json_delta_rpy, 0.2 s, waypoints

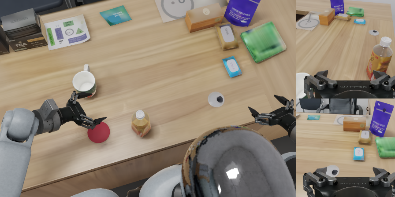R 298 -343 185, 78 21 -59, 24 -97 -2, 102. L 395 211 168, 30 -75 -60, -93 -37 0, 101. Camera -23 119 1288, 34 -7 -94, -19 -98 0

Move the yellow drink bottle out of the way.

{"left": {"position": {"x": -42.7, "y": -42.2, "z": 6.4}, "rotation": {"roll": -0.9, "pitch": -0.6, "yaw": -7.6}}}
